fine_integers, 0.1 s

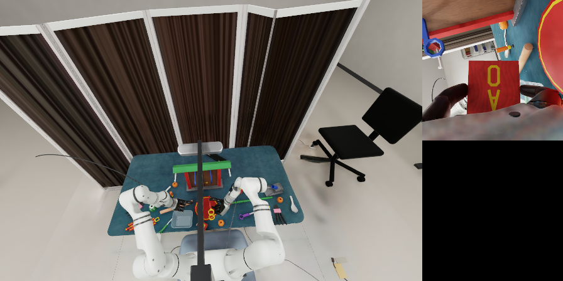R 357 -12 136, 45 88 -15, -28 -2 -96, 65, tips 0 91 124, -9 145 139, -14 82 80, -29 82 69, -48 84 66. L 368 127 142, 14 -97 -22, 34 25 -91, 79, tips -1 78 128, 11 147 140, 14 82 76, 29 81 63, 47 85 58. Camera -106 -20 1255, 69 -2 -73, -7 -100 -4
35729,-1233,13637,-16129,6011,-1647,6543,-2,9108,12449,-863,14471,13878,-1359,8219,7982,-2909,8189,6874,-4827,8415,6607,36808,12712,14160,2579,22113,-17218,7906,-147,7766,12822,1117,14653,13999,1387,8243,7566,2881,8139,6346,4685,8518,5813

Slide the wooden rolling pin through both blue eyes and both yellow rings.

35725,-1261,13616,-16120,6010,-1653,2075,-8,9030,12514,-868,14415,13880,-1359,8219,7982,-2908,8189,6874,-4827,8415,6607,37026,13196,13093,4888,22519,-16226,8536,-148,7779,12815,1117,14652,13999,1385,8243,7562,2881,8139,6346,4685,8518,5813
